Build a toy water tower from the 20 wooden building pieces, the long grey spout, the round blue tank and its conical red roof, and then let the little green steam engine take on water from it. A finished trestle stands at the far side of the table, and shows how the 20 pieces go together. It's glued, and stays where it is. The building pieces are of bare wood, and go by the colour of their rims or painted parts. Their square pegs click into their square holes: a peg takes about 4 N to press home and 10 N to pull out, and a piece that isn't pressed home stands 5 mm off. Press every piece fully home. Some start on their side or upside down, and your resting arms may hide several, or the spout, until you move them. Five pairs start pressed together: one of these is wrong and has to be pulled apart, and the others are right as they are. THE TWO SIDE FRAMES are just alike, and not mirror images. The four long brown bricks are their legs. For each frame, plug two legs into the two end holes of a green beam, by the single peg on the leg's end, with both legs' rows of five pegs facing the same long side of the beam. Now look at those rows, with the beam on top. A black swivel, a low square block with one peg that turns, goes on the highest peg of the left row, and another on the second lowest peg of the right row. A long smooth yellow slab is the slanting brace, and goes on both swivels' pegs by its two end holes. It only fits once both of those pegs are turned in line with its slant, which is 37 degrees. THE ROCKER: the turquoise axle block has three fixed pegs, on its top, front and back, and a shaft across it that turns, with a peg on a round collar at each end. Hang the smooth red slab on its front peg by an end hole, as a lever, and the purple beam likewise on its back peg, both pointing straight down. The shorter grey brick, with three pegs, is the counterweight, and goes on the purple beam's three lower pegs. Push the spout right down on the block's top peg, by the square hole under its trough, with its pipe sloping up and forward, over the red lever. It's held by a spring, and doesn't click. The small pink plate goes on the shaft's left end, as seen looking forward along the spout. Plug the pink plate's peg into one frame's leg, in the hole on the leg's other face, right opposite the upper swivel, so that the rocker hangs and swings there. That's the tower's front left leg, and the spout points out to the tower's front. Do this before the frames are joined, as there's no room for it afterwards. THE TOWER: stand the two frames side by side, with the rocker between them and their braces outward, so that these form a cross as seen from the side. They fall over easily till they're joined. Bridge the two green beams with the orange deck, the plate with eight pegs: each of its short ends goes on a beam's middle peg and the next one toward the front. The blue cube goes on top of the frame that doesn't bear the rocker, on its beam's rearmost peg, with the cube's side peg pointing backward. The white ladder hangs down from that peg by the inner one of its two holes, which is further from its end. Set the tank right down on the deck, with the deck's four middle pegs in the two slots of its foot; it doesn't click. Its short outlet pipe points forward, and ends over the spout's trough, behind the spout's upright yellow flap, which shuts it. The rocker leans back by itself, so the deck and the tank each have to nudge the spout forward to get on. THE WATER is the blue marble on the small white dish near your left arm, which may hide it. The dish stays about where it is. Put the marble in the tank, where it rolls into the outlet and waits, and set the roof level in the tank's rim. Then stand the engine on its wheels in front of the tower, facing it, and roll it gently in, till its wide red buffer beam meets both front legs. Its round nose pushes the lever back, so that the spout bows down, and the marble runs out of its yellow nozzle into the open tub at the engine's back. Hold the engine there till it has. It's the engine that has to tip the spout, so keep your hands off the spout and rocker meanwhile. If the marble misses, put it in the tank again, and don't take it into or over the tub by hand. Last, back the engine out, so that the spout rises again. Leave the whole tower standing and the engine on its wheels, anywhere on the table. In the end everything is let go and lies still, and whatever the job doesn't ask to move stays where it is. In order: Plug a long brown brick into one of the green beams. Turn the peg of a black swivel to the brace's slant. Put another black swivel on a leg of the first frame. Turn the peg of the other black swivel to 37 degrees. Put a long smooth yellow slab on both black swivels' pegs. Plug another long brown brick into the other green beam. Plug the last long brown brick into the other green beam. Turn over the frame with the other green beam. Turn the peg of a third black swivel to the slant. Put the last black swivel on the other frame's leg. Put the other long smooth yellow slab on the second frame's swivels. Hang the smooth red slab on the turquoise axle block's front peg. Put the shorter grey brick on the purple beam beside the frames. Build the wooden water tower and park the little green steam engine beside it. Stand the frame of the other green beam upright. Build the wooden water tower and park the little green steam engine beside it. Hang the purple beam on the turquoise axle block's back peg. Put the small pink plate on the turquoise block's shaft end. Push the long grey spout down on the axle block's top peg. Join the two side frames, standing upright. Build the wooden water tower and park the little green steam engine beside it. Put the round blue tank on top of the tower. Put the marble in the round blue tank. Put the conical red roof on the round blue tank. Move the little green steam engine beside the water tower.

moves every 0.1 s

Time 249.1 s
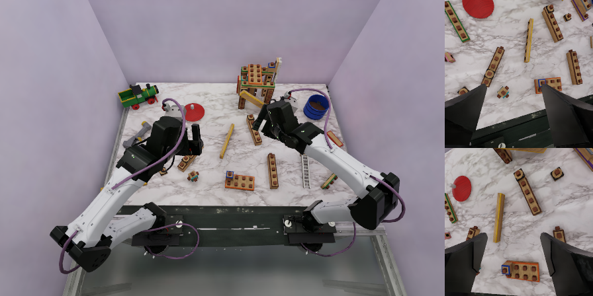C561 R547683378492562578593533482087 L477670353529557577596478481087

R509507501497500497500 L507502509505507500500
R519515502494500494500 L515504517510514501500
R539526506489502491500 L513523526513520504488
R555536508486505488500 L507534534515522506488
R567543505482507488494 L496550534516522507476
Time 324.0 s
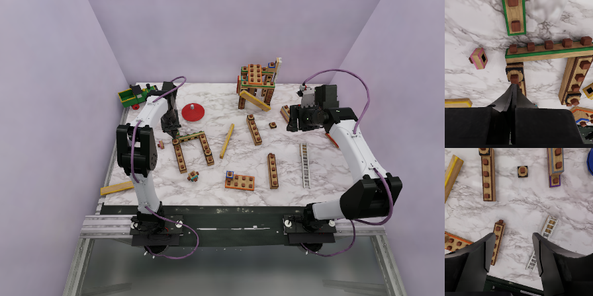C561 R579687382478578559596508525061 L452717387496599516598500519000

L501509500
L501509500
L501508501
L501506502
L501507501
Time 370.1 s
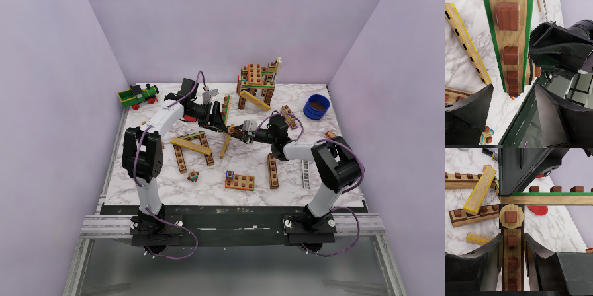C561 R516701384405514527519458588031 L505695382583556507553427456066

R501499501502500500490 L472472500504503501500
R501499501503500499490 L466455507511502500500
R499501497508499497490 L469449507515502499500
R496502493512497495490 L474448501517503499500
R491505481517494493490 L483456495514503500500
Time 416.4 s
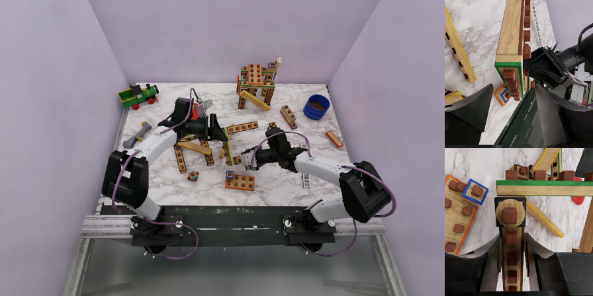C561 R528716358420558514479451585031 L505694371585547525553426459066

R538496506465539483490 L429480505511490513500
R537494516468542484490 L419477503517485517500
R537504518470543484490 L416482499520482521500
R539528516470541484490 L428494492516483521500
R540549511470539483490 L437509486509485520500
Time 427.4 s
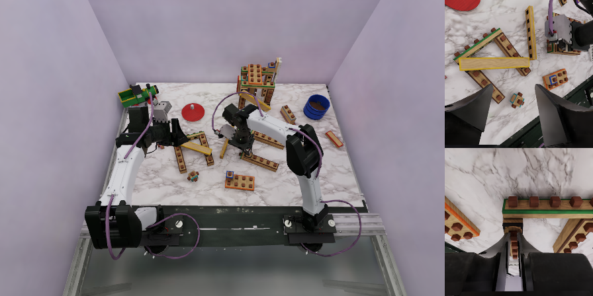C561 R535724370500600500539500592013 L465689368555559560584458464066

R499505499499532500490
R500504501499540500490
R500504502499542501490
R500504503499538501490
R500504504499535501490
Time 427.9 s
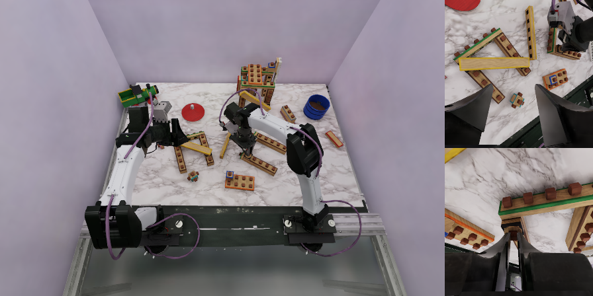C561 R535724370501600501571498570013 L465689368555559560584458464066

R501504504499528501490
R501504504499523501490
R501504504499515501490
R500504504499510501490
R500504504499506501490
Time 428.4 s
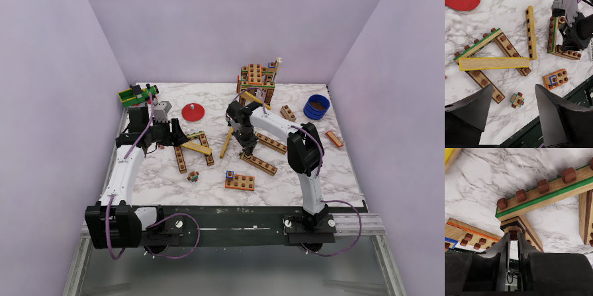C561 R535724370501600501584498554013 L465689368555559560584458464066

R500504504499504501490
R500504503499503501490
R500504503
R500504503
R500504503
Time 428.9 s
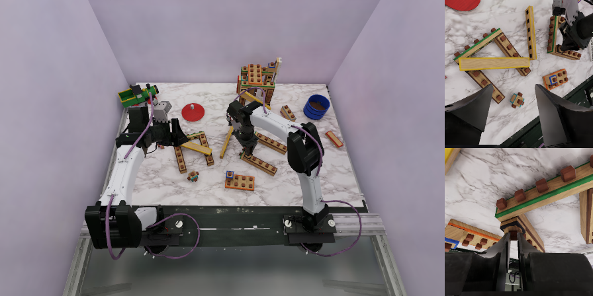C561 R535724370501600500585499552013 L465689368555559560584458464066

R500504503
R500504503
R501506502500508500490
R501509502500517499490
R501509502500516499490
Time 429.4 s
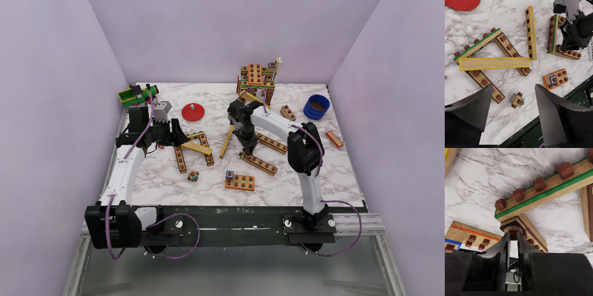C561 R536724370501600500589499545013 L465689368555559560584458464066

R501509502500511499490
R501509501500505499490
R501509501
R501509501
R501509501
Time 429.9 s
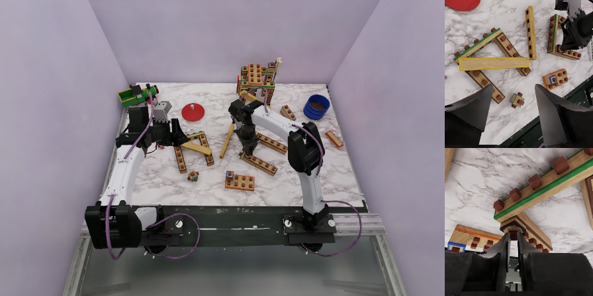C561 R536724370501600499592499539013 L465689368555559560584458464066

R501509501
R500509501
R500509501500501499536
R501508501500501499536
R500508502500500500532
R501500500
R502494500
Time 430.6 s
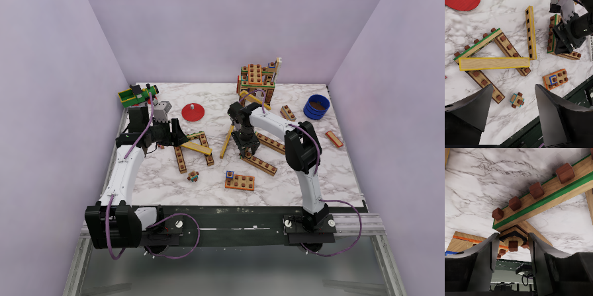C561 R535728371503600498593498538047 L465689368555559560584458464066

R502493500
R502492500
R501491500
R501491500
R501492500
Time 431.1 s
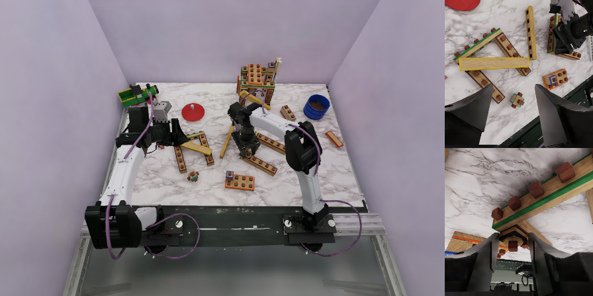C561 R536728370502600498593498538047 L465689368555559560584458464066

R501493500
R501495500
hold
hold
R501501498
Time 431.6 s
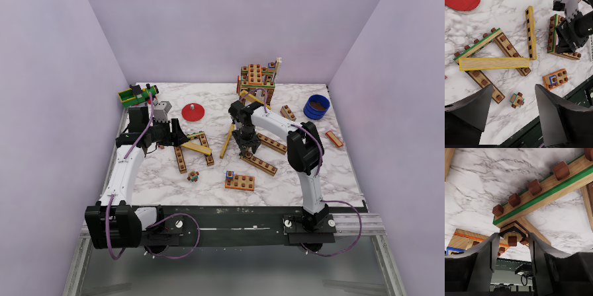C561 R536726371501600500592499539047 L465689368555559560584458464066

R501501499
R501501499
R500501499
hold
hold
hold
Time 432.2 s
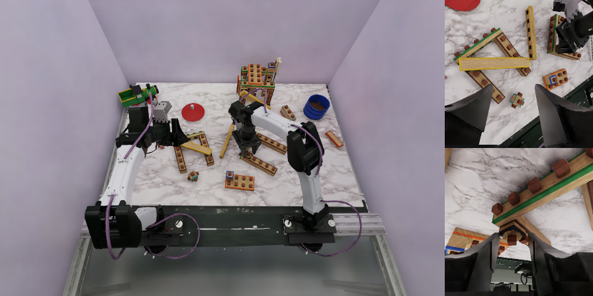C561 R536726370502600499592499539047 L465689368555559560584458464066

hold
hold
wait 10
R500502500
R500502500
hold
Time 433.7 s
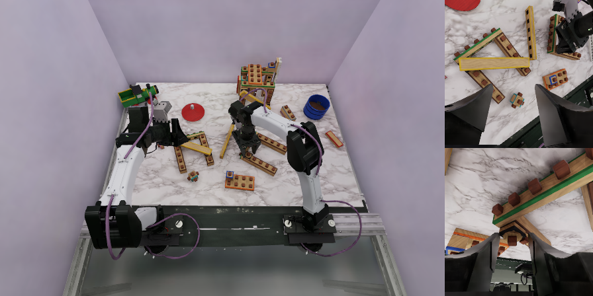C561 R536726371502600499592499539047 L465689368555559560584458464066

hold
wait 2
R503491497499498499500
R506481494497496498500
R510472500497486498500
R513466506498476499500
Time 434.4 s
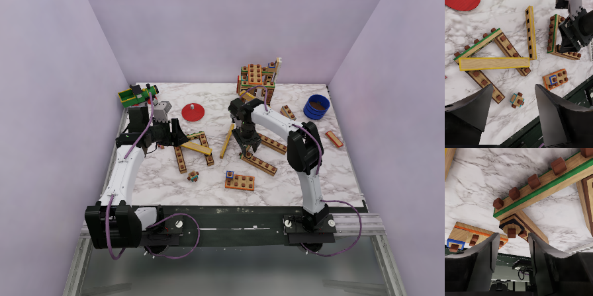C561 R536721371502600499590499544047 L465689368555559560584458464066

R523471523498463500505
R533479536497453499505
R542491549497446499508
R545498555498441498505
R545505555499438498507
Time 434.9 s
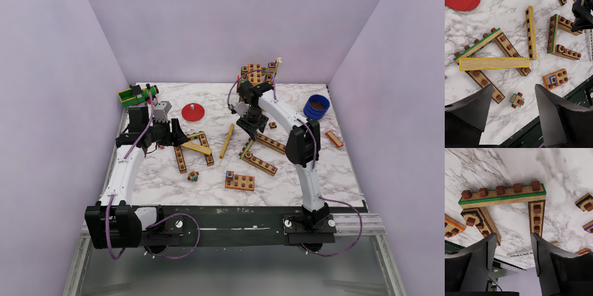C561 R547714390500600501557499582056 L465689368555559560584458464066

R542509556500436499500
R541517553500438499507
R541524551499440498505
R538527542498448498505
R533526537499455499500
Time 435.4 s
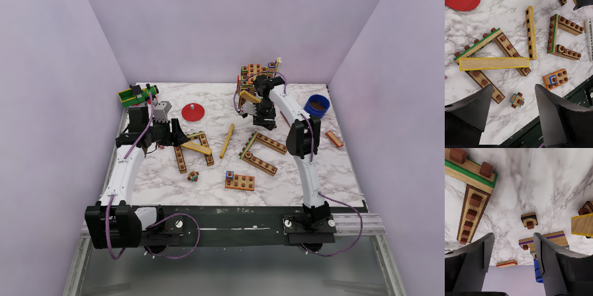C561 R564722409501600500496500600065 L465689368555559560584458464066

R523519528499466500500
R516513523501475501500
R506506516502484501500
R501503508501490501500
R499501504501494501500
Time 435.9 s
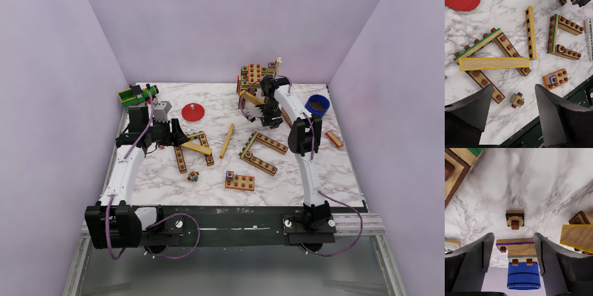C561 R569726415501600499472501596065 L465689368555559560584458464066

R498501503501496501500
R498502503
R499502502
R499501501
hold
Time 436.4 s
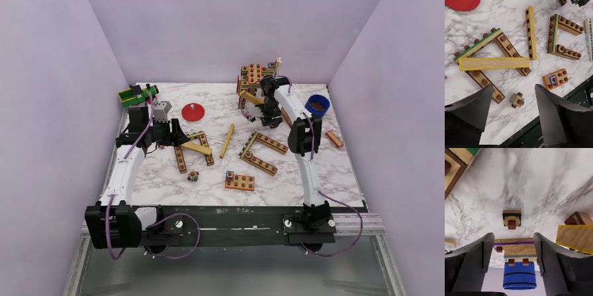C561 R569726416500600501469499595065 L465689368555559560584458464066

R500502499
R500502498
R500501498
R501501498
hold
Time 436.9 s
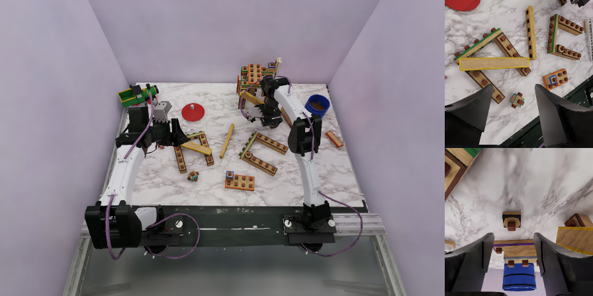C561 R569727416500600500469500595065 L465689368555558560584458464066

hold
R500498500
R500508503502501501500
R500520506503501501500
R501524503502501500500
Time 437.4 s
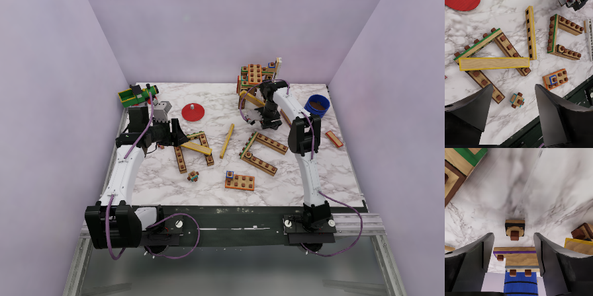C561 R569733414501600497469503595065 L465689368555558560584458464066

R501517503502501500500
R500505506504501501500
R500498506504501501500
R500497505503501501500
R500497505503501501500
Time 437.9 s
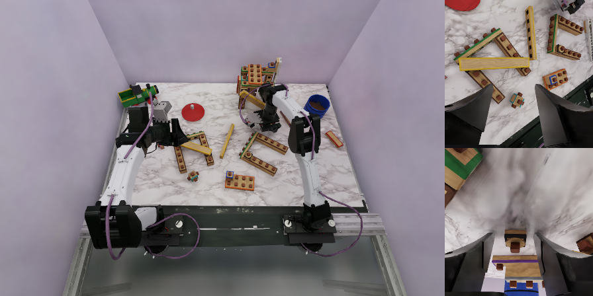C561 R569736415500600498469502595065 L465689368555558560584458464066

R500497504
R500497502
R500496501
R500496501
R500496500501501500460
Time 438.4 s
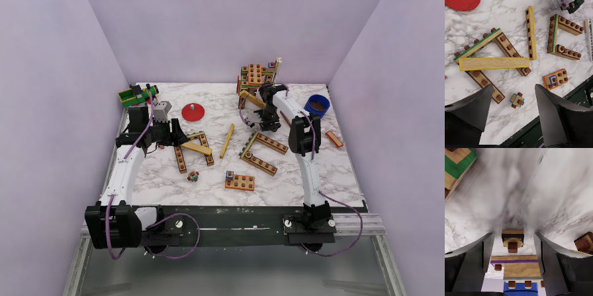C561 R569737416500600500469500595060 L465689368555558560584458464066

R501496500500501500460
R501496499500501500460
R501497497499500499470
R500497497499500499471
R500497497499500499471
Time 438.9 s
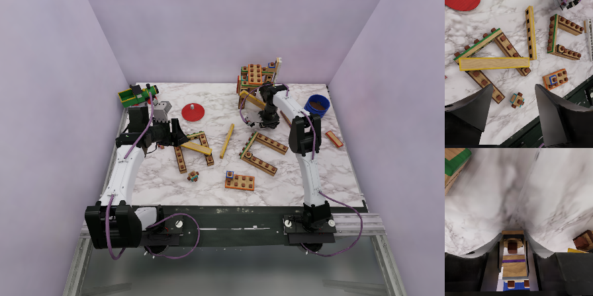C561 R569737416500600501470499595031 L465689368555558560584458464066

R500497497
R500497499
R499497499
R499497500
R499497501
R499497502
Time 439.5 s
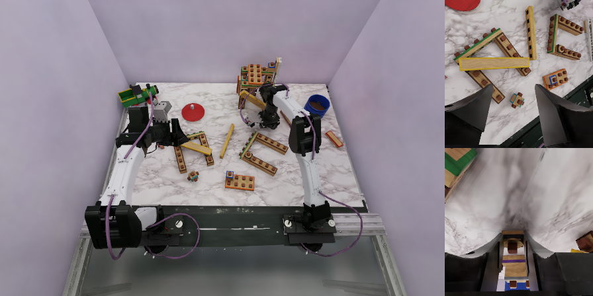C561 R570736415500600499470501596031 L465689368555558560584458464066

R499497503
R500497503
R500498503
R500499502
hold
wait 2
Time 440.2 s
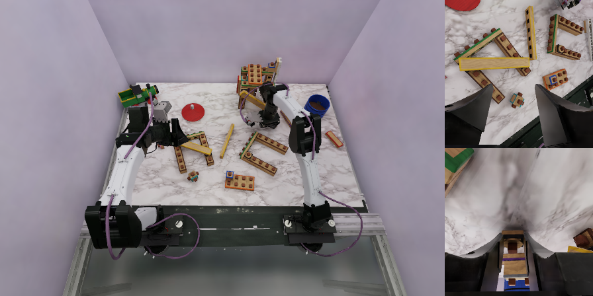C561 R570736416500600500470500596031 L465689368555558560584458464066

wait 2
R501489501501502499490
R502478502502505498490
R487465499508507497490
R473460493512507496490
R453457475515507496490
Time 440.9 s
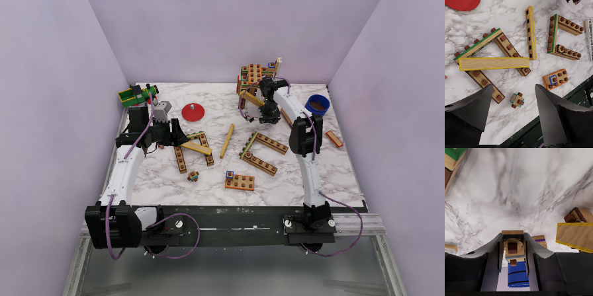C561 R567725416504600508476493597031 L465689368555558560584458464066

R436454463519506497490
R432455455523507499490
R436457453526509502490
R447463450527511506490
R454467447528513510490
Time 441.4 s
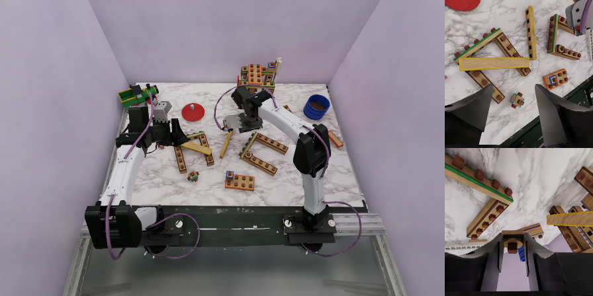C561 R542706393504595531478470593031 L465689368555558560584458464066

R459470442529514516490
R461471439531515521490
R460474436531516532490
R458476435531516541490
R446487441526514550490
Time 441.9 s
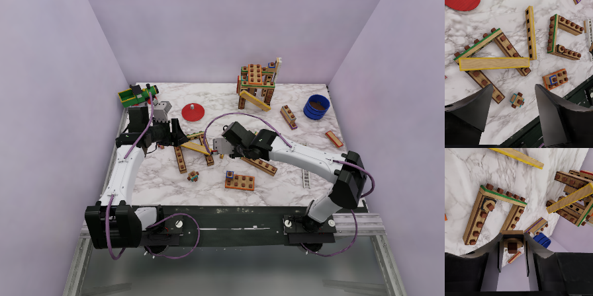C561 R529695362484579560498439579031 L465689368555558560584458464066

R433495447521512555490
R417503465514511556490
R407508477509510554490
R400508492505510552490
R398510498503509551490
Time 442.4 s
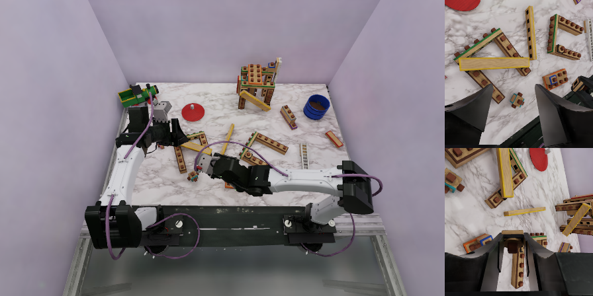C561 R501697347451551571538440570031 L465689368555558560584458464066

R400514498501508550490
R400511496501507551490
R403506491500505555490
R407503488499504558490
R421511482497503557490
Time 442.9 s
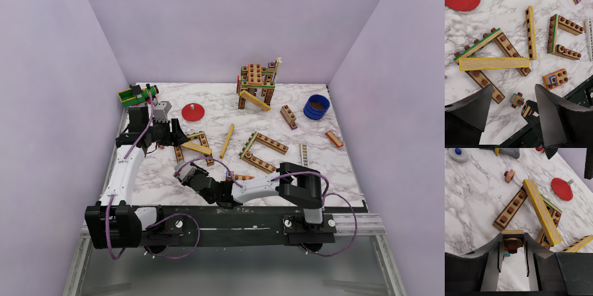C561 R468710344436526573564465568031 L465689368555558560584458464066

R433520478495502554490
R451532476495500545490
R466540476495499536490
R482533484497500525490
R491524491498501518490
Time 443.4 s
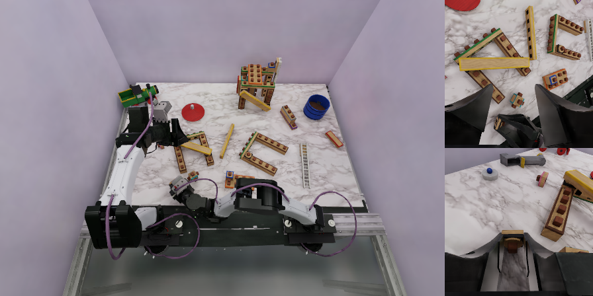C561 R453729337430507571571492570031 L465689368555558560584458464066

R497507496499501514490
R498498498500501512490
R499499497500500509490
R500503497500500507490
R500505497500500505490
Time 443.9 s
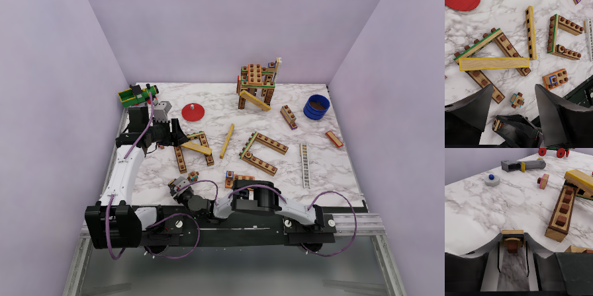C561 R452728336430502572572498570031 L465689368555558560584458464066

R501506497500500504490
R501506497500500503490
R501503497501500503490
R500499498501500503490
R499497498
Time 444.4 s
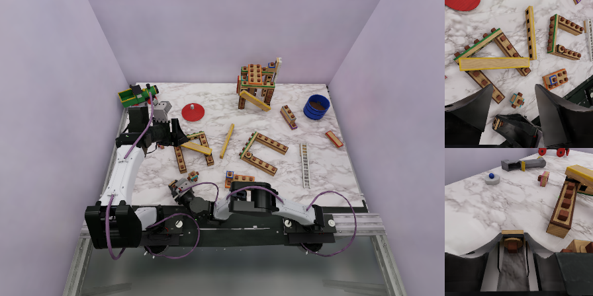C561 R452730336431500572572501569031 L465689368555558560584458464066

R500497499
R500498501
hold
R500500501500500499536
R500500501500500499536
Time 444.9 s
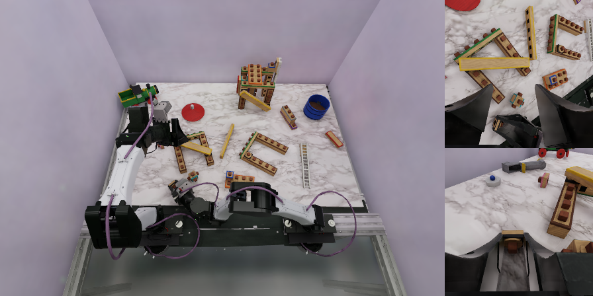C561 R452730336431499572572502569047 L465689368555558560584458464066

R500501500500500499534
hold
hold
hold
hold
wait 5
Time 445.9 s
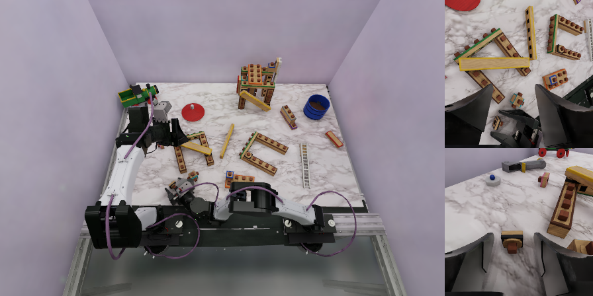C561 R452730336431499572572501569066 L465689368555558560584458464066

hold
hold
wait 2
R505493497
R510488493500502501500
R518483485500501500482
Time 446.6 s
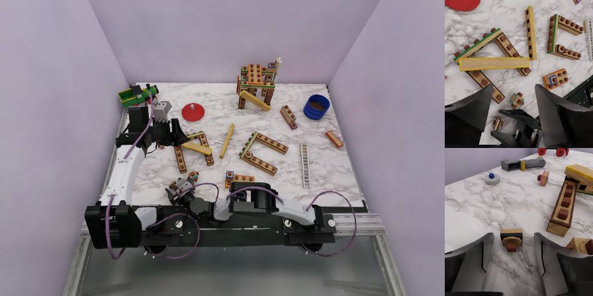C561 R453731335431500572572500569063 L465689368555558560584458464066

R524477477500501500482
R523476476501499500487
R518478479
R513486489
R510492497
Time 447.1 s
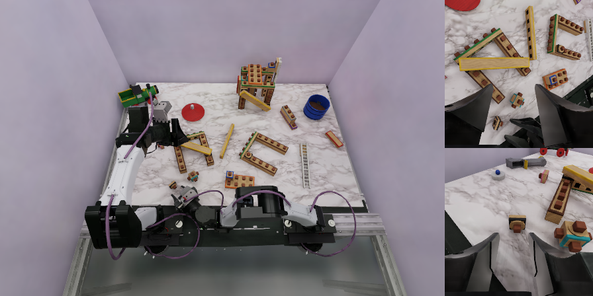C561 R458727327430502571571498570048 L465689368555558560584458464066

R507492501
R506491501
R506491501
R506491501
R504491501
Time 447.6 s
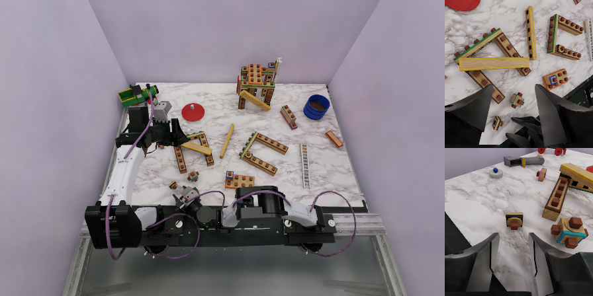C561 R460727327430502572572497570048 L465689368555558560584458464066

R501489500
R499491500
R500496500
hold
R501504500
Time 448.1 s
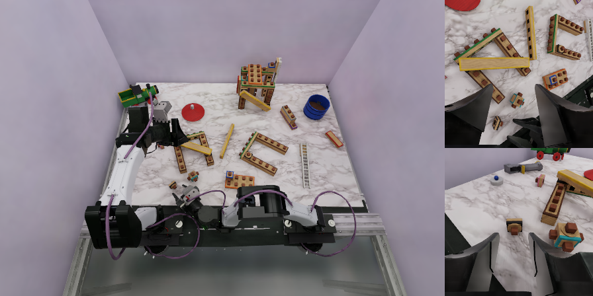C561 R460724327431499572572500569048 L465689368555558560584458464066

R501504500
R500504499
R500503500
R500503500
R500503500
R500503500
R500503500
R500503499
R500503500
R500502500
R500503499
R500503500
R500502500
R493510505500499498500
R487517511
R484521515
R483524516
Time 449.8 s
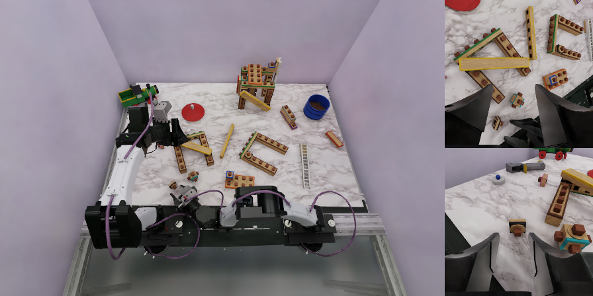C561 R457726328430499571571500570048 L465689368555558560584458464066

R490521515
R494514511
R495507506
R494504504
R494504504
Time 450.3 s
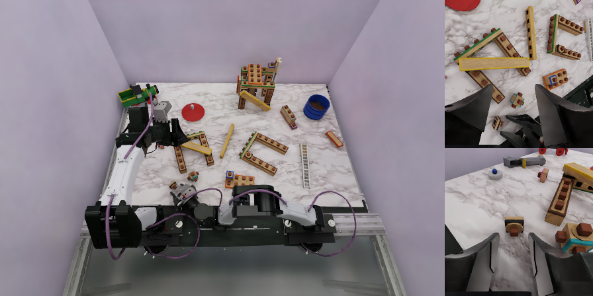C561 R456729330430501572572498570048 L465689368555558560584458464066

R495504504
R496505504
R499505504
R500503503
hold
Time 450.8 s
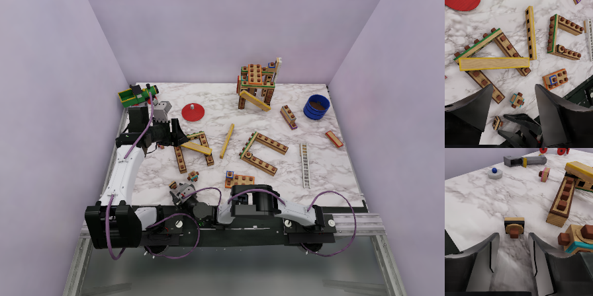C561 R455731331430501571571498570048 L465689368555558560584458464066

hold
hold
R500499499500501501460
R500499499500501501460
R500499499500501501465
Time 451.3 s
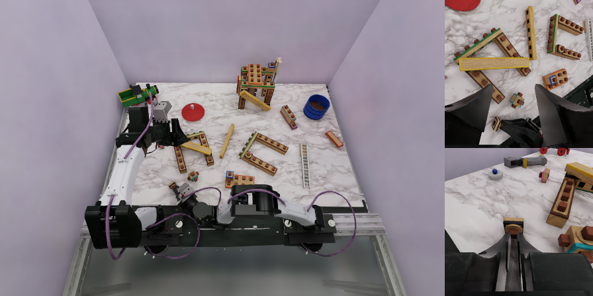C561 R455730331430500571571498570013 L465689368555558560584458464066

R501500500500501500489
R501501500500501500489
R501500500500500500489
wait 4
R503505499497500494490
R506509498493500489490
R515498493486502485490
